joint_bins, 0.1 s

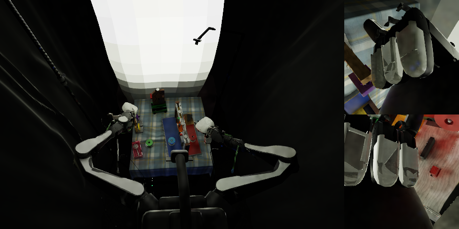R joints -35 -38 37 53 18 -119, 375 -172 83, -13 35 -93, -92 -39 -2, 63, tips 39 119 72, 44 33 86, 26 79 3, 39 82 -12, 57 74 -22. L joints 30 -57 73 82 18 -14, 514 292 50, -8 0 -100, 99 -14 -8, 54, tips 21 -113 83, 23 -37 89, 19 -76 14, 35 -76 4, 52 -75 -7. Camera -126 46 1162, 52 -3 -85, -4 -100 1

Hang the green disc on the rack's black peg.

121 133 130 96 129 163 197 128 129 128 128 127 128 128 128 128 128 128 128 128 128 128 132 133 126 151 125 97 166 128 128 128 128 128 128 128 128 128 128 128 128 128 128 128
